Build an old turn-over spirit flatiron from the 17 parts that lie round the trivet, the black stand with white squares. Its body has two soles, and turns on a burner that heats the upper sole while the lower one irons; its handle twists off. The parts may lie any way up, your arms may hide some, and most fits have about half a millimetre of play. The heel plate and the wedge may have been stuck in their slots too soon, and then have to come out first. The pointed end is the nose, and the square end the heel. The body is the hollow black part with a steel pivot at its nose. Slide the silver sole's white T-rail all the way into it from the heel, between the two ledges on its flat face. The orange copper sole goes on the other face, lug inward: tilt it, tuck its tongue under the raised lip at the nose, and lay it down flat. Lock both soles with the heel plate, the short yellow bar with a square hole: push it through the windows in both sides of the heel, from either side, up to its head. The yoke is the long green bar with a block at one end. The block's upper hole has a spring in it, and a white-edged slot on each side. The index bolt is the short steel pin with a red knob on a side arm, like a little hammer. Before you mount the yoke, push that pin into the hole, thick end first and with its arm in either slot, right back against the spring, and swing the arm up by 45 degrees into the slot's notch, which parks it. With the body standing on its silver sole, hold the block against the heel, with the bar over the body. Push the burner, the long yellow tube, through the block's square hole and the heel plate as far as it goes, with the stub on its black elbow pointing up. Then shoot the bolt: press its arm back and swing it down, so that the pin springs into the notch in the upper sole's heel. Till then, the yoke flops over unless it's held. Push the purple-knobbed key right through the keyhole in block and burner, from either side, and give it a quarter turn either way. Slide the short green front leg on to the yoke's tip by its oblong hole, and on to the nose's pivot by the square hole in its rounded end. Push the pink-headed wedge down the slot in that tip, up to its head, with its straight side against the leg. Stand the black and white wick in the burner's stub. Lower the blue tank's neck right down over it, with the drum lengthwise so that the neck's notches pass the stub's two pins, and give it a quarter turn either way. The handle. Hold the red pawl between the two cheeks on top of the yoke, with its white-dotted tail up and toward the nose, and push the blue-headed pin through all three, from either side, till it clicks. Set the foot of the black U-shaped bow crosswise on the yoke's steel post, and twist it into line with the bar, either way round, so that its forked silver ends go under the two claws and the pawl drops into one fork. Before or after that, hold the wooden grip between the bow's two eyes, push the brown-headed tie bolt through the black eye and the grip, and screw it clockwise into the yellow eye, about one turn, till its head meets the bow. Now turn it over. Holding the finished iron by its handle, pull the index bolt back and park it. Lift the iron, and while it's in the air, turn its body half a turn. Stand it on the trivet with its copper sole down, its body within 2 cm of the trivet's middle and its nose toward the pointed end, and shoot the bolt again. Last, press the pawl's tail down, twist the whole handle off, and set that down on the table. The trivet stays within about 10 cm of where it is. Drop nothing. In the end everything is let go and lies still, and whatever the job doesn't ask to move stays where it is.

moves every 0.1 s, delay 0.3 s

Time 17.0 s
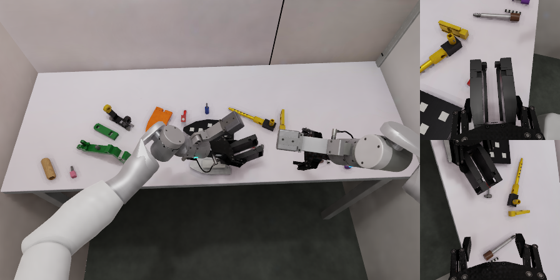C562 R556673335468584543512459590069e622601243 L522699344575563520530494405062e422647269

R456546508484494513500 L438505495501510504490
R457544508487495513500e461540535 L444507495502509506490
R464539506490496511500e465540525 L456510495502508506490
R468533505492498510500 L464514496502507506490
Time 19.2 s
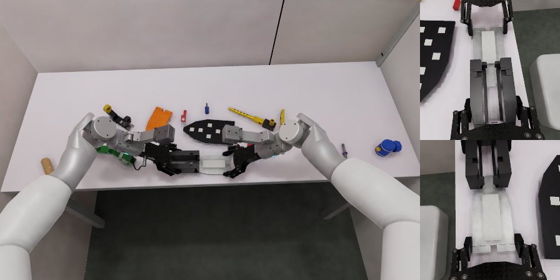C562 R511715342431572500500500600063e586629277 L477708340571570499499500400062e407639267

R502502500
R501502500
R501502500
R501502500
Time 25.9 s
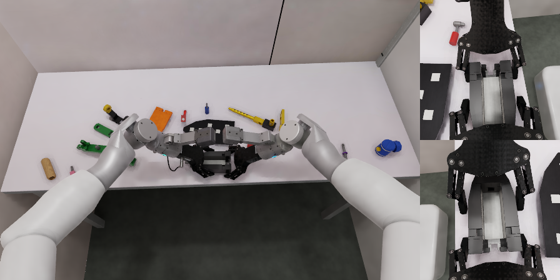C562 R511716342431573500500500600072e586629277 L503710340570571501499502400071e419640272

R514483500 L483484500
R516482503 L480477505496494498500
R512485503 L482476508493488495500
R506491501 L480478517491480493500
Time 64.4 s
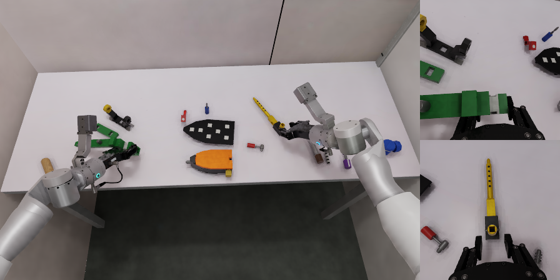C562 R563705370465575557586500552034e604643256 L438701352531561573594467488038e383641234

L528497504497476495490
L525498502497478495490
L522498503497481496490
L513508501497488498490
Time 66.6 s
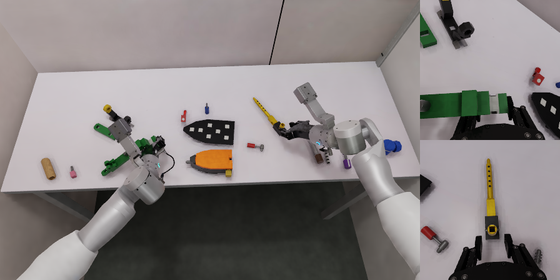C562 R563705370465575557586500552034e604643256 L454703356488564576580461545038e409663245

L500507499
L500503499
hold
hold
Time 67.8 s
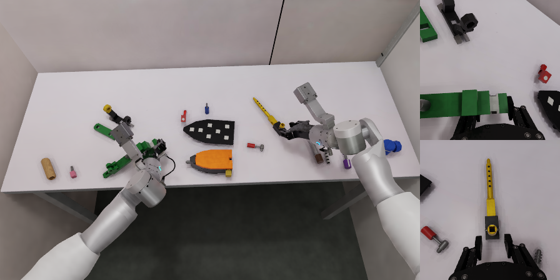C562 R563705370465575557586500552034e604643256 L454708356488564576580461545042e410663244

L500497501
L501488493
L502479486
L505473483503503501495
L507472481505505501495
L509471484511512505500
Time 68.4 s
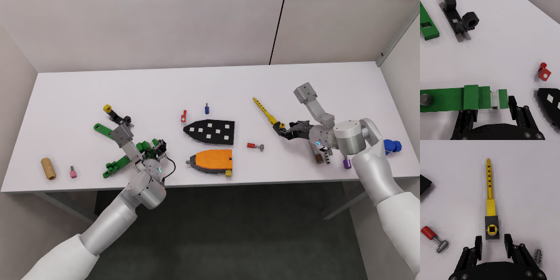C562 R563705370465575557586500552034e604643256 L455706354488564576580461545047e408663243

L511470488517519508500
L505479492518524511500
L500484497518526514500
L491492501515525515500
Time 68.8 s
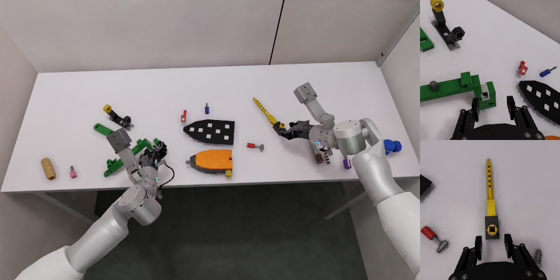C562 R563705370465575557586500552034e604643256 L458693348496553585587460529042e401660238

L487497503512524514500
L479502505509523514500
L477503505508523513500
L474505503506523514500
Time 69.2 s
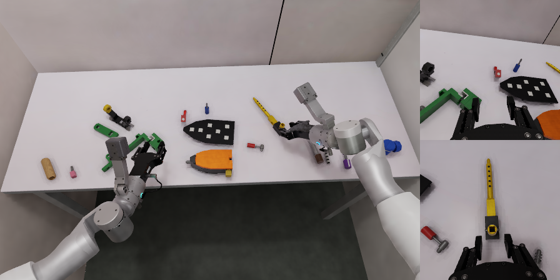C562 R563705370465575557586500552034e604643256 L460687347524531592595475484042e387649231

L472507501504522514500
L468509499500521513500
L466511496498520513500
L461514494495519513500
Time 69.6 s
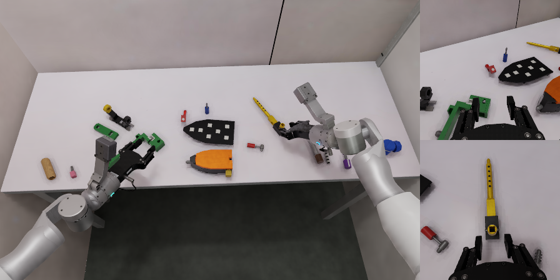C562 R563705370465575557586500552034e604643256 L453689347551529581585496448042e380639229

L458518491491519514500
L459517492490515512500
L465514493490511509500
L475511494492507507500
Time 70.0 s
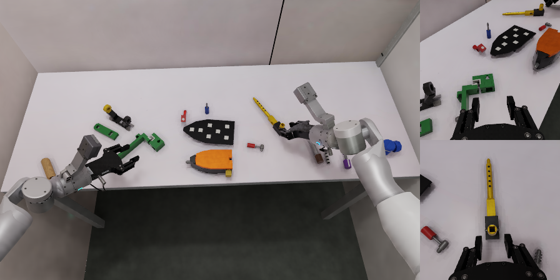C562 R563705370465575557586500552034e604643256 L441695342568544559563505423042e379633231

L482506498494503505500
L492502499497501502500
L497499502
hold
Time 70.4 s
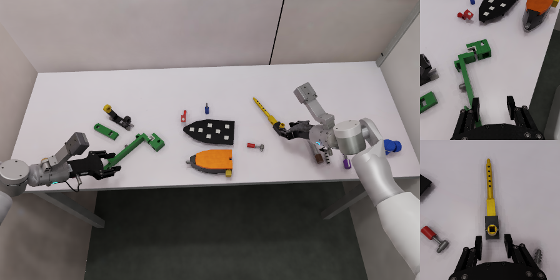C562 R563705370465575557586500552034e604643256 L428702338569560541550501413042e380632236

hold
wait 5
R493493505506497495520
R486486510512494490520
R463487510511492493512
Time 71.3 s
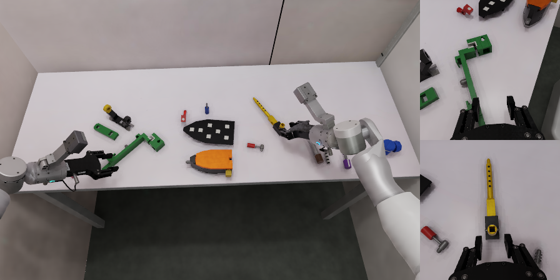C562 R563705370465575557586500552034e604643256 L427702338569561540550501413042e380632237

R447490508508493497500
R435497503504495503500
R434503498499496506500
R435508492496497507500
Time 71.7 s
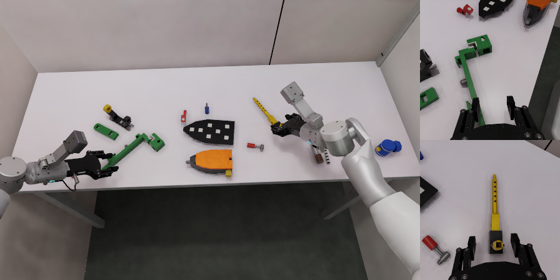C562 R554701374469570564581485557053e602644258 L427702338569561540550501413042e380632237

R438508491495498507500
R437506489495498507500
R438504488495497506500
R438501485496496504500
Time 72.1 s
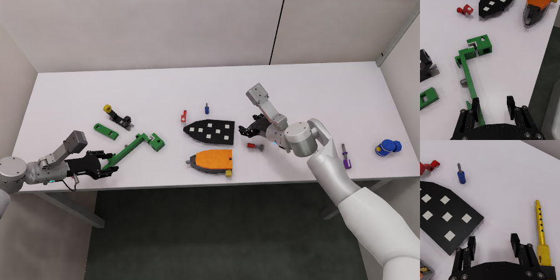C562 R527702373460568561579492561053e591649263 L427702338569561540550501413042e380632237

R439499484497496502500e465510506
R438499482498494501500e464509505
R438500481499494500500
R442502480500495498500
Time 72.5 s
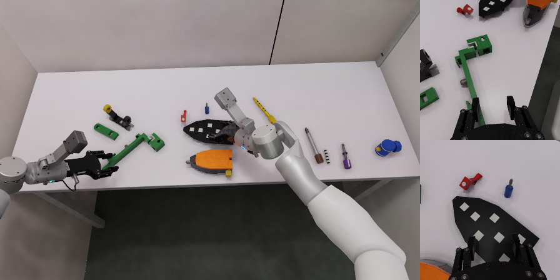C562 R502704368453569555576501565053e579653266 L427702338569561540550501413042e380632237

R443503479501495498500
R453504482500496499500
R461506485
R474506490
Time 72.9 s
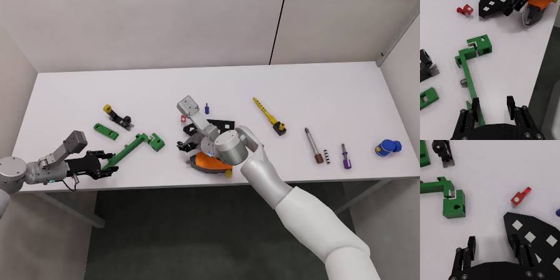C562 R477704360449570550571501570053e565656268 L427702338569561540550501413042e380632237

R480505492
R491503497e496496503
R497501498e501496504
R502500502
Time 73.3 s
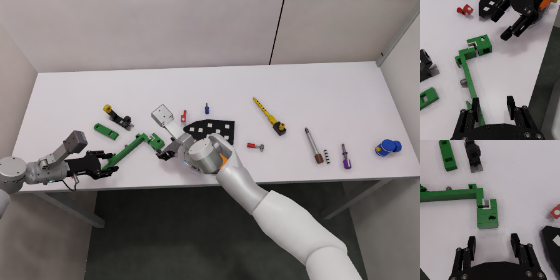C562 R463706355448570549569501572053e555656268 L427702338569561540550501413042e380632237

hold
hold
hold
hold
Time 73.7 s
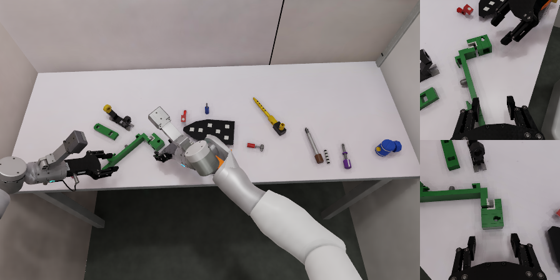C562 R462707354449571549569501572053e554655269 L427702338569561540550501413042e380632237

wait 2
R495506504
R491512509
R490515509
R492514510
R493512508
R494510507
R497506503500500499460e494492505
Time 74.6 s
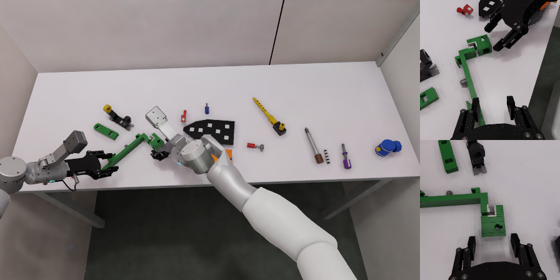C562 R458711357448570549569501572053e549653270 L427702338569561540550501413042e380632237

R500502501500500499460e500495504
R502500502501499499460
R502501501500500499464
R502501501500500499464
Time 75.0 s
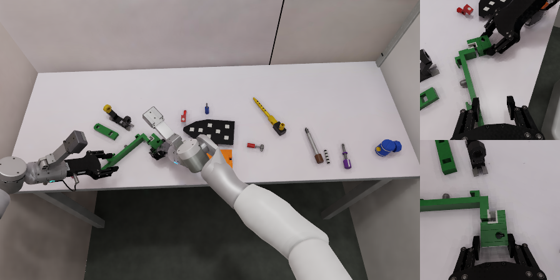C562 R455714359448570549569501572039e544650271 L427702338569561540550501413042e380632237

R502501501500500500464
R502501500
hold
hold
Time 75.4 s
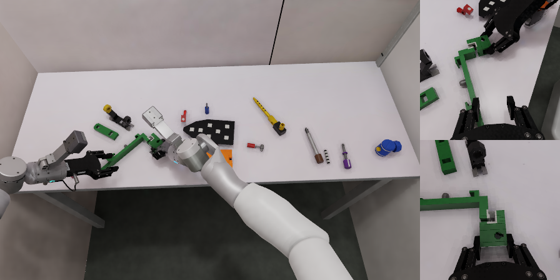C562 R456714359448571549569500573037e545650272 L427702338569561540550501413042e380632237

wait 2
R501491500
R501482500
R498478501
R497480502
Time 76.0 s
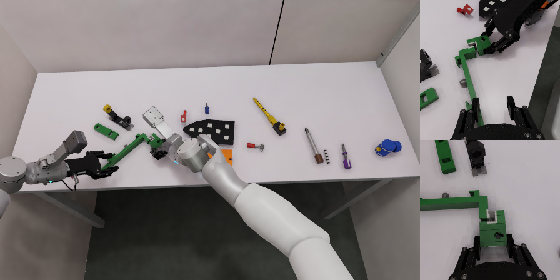C562 R456714359449571548569500573037e545650272 L427702338569561540550501413042e380632237

R498488502
R499494502
R499496501
R499496501
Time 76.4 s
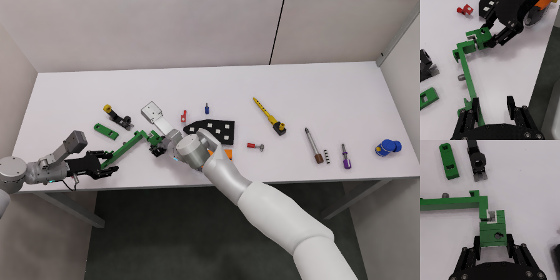C562 R456708359449571548569500573037e547649272 L427702338569561540550501413042e380632237

R498496501
R498496501
R498496501
R498496501
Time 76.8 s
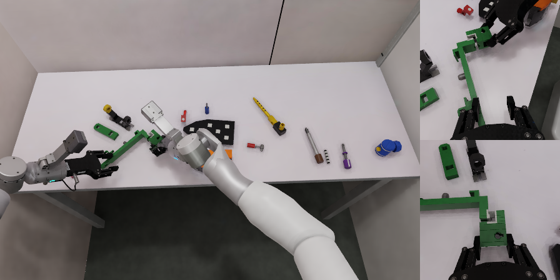C562 R457708359449571548569500573037e547649272 L427702338569561540550501413042e380632237

R498496501
R498497501
R498497501
R498497501
R498497501
R498498500
R498498500
R498498500
R498499500
R498499500
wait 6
R500498506506505500490
R501496512512509500490
R515490516518510505490
R531488521521510509490 L500497502
R548485515519500511490 L510488503500500496500
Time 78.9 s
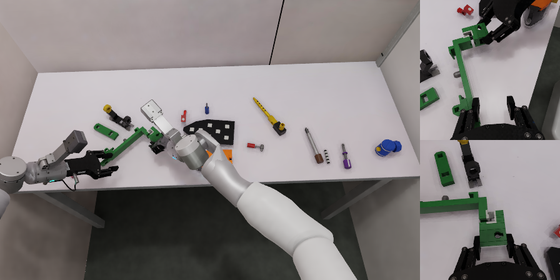C562 R456705362451567556572496569038e548651271 L427702338568561539550500413042e380632237

R551479504517490512490e568507489 L520480504498500492500
R558478497520488508490 L535469506497500488500
R557481490522487504490 L544461507496500485500
R556487483522489502490 L549457507495501483500
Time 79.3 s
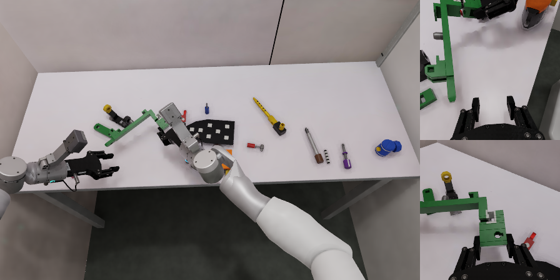C562 R467694369444537574576490564037e561658265 L429700338570560539550497413042e380632237

R558488482522493501490 L550457506494501483500
R553491479520494499490 L552460505492502484500
R551492480519495498490 L554463504491502484500
R543494483515497497490 L556471502491503486500
